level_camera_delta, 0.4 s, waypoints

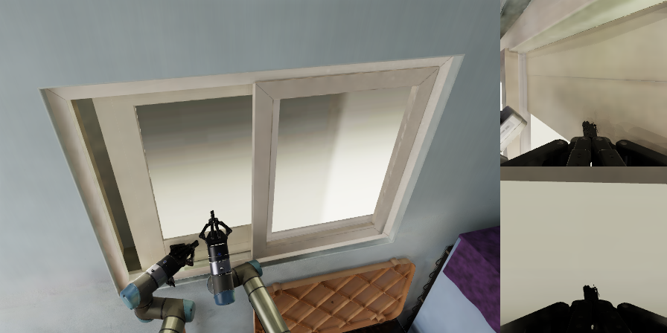R -141 871 907, -18 -68 71, -97 0 -24, 1. L -218 1018 890, 62 0 79, -79 0 62, 0. Camera 1750, 0 58 81, 100 0 0

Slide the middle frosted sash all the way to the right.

R485506500499500499499 L483503497500500500500
